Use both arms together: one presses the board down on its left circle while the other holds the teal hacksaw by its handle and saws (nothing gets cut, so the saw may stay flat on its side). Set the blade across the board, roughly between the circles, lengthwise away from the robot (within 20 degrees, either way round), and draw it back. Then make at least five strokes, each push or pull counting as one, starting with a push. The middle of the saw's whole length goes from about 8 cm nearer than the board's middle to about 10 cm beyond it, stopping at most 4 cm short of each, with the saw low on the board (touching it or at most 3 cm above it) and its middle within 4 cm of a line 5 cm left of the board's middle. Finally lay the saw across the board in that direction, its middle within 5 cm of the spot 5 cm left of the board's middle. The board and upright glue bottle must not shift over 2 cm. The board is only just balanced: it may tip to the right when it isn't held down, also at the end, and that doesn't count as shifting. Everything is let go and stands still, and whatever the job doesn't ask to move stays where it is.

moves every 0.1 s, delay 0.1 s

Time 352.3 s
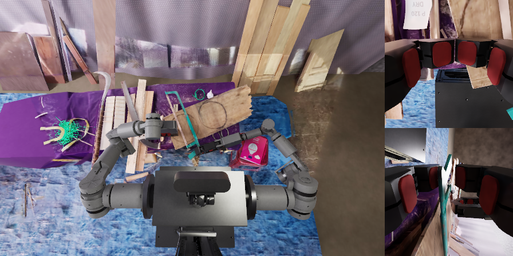C573 R508805305407524473477403493003e643761279 L458812334501600509600499500001e403741312

R492501497
R492500497
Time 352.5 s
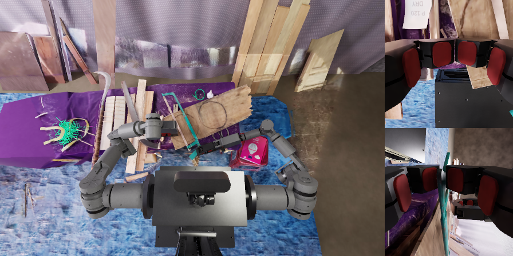C573 R506805304407524473478403491002e643761278 L458812334501600510600499500001e404742312

R495500499
hold
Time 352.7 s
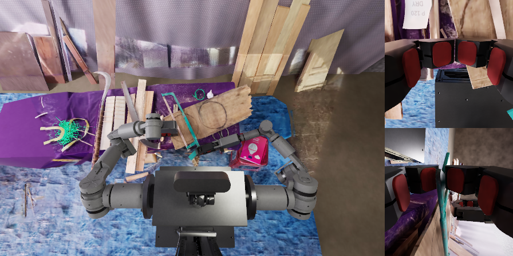C573 R505805303407524473478403491002e642761278 L458812334501600510600499500001e404742312

hold
hold
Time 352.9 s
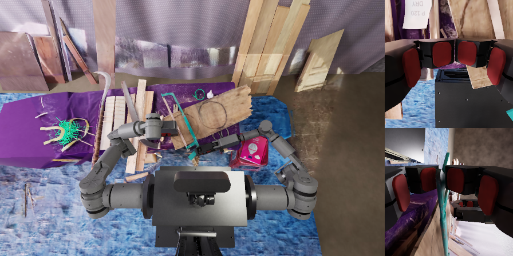C573 R505805303407524473478403491002e642762278 L458812334501600510600499500001e404742312

hold
R500494499497500503499
R499489499494500506499
R498482498492500510499
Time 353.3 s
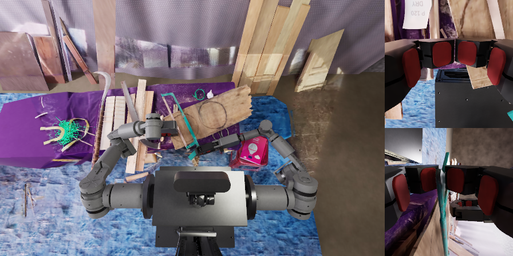C573 R505804303406520472480402495002e641762278 L458812334501600510600499500001e404742312

R497477497492501513499
R500480498497502513499
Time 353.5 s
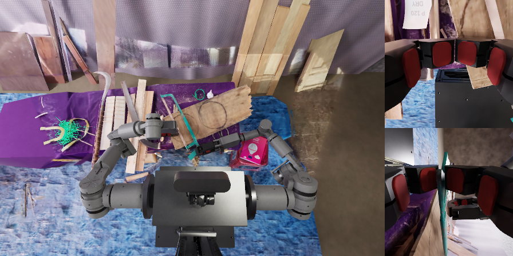C573 R504800303405511472488401501002e638764278 L458812334501600510600499500001e404742312

R504485499502502511499 Le505505497
R511490503504502506499 L505498502e510502499
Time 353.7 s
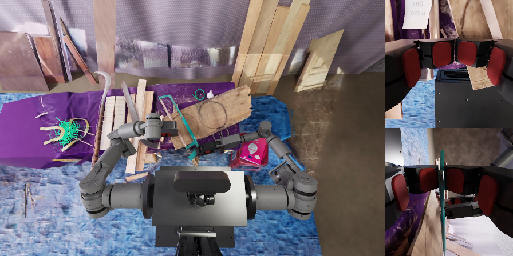C573 R505796303404501474499400503002e636766277 L458812334501600510600499500001e405742311

R516494505504503503499 L510496504
R522495508502505501499 L519494508500500498500
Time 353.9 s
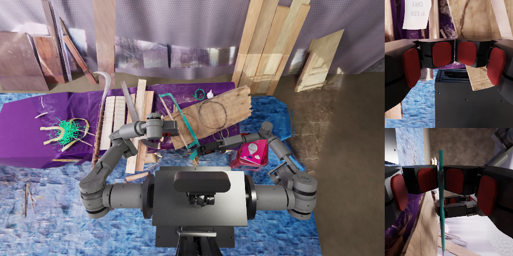C573 R507794304403499475501400500002e637766275 L459812335501600510600499501001e406742311

R526495510500506500499 L527493511500500496500
R527494512500506500499 L532495513500501493500
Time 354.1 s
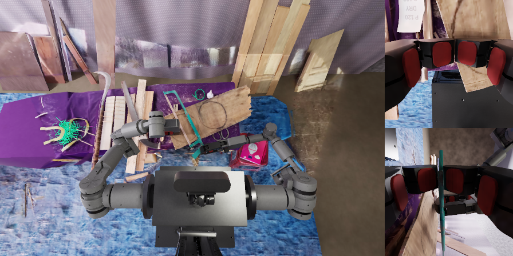C573 R512793305402499479501400500002e641766272 L463810337503600510600497501001e408741312

R527494512500506500499 L534498514500501491500
R526494511500506499499 L532500513500501491500
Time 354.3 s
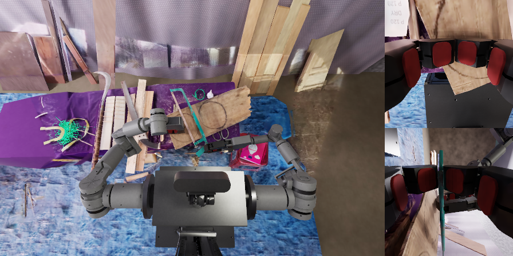C573 R519792309401499484501400500002e647764268 L472810340511599509599489499001e410740313

R525495511500505499499 L528500512501501491500
R522496510498505498499 L520502509501500493500e501510494
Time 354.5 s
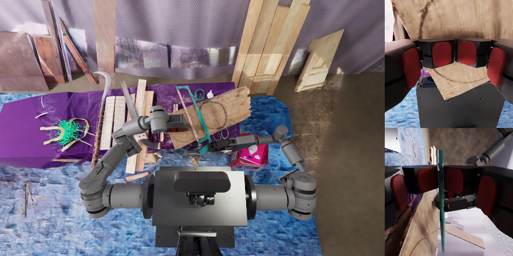C573 R525791311401500488500400501002e651763265 L479809343518598510598482498001e410741312

R518496509496504497499 L513504506500500495500e502510494
R512497507494503496499 L506505503
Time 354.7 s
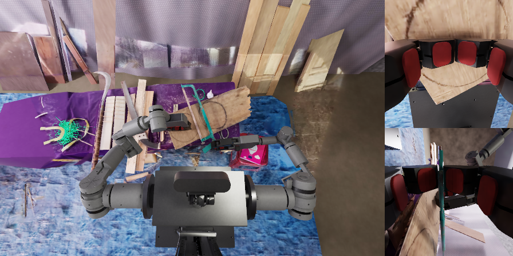C573 R529790313400502491498400504002e654761263 L481810345521597510598479499001e410742311

R507499506493502494499 L501505501
R503499504495501495499 L500505500
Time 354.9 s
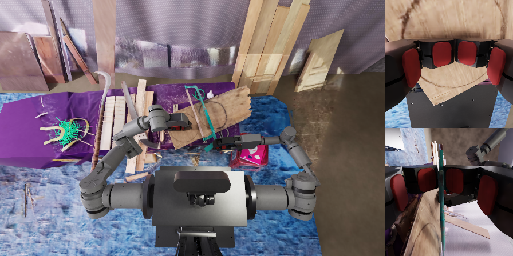C573 R530790314400506493494401510002e657759262 L482811345522597510598478499001e409743311

R500500503496501497499 L500505500
R500501502497500498499 L500503500
